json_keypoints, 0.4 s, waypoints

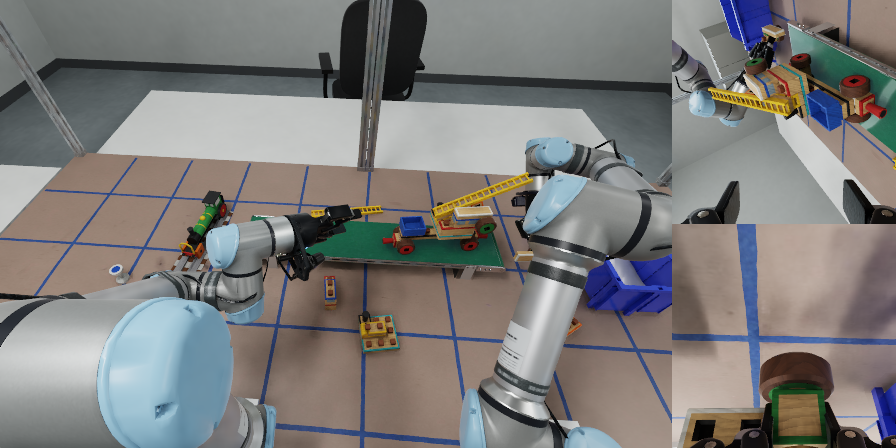R 573 -522 83, -71 -8 -70, 9 -100 2, 32. L 436 50 307, 55 -77 -30, 16 46 -87, 72. Camera -110 57 897, 67 3 -74, 6 -100 1
{"right": {"points": [657.8, -512.4, 167.3, 570.3, -496.0, 82.8, 574.7, -547.6, 84.0]}, "left": {"points": [369.5, 142.8, 344.1, 443.5, 71.0, 267.3, 428.4, 28.6, 347.7]}}

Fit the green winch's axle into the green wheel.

{"right": {"points": [563.3, -501.5, 265.3, 471.7, -472.7, 192.5, 464.6, -491.8, 197.0]}, "left": {"points": [369.5, 142.8, 344.0, 443.5, 70.9, 267.4, 428.4, 28.7, 347.4]}}
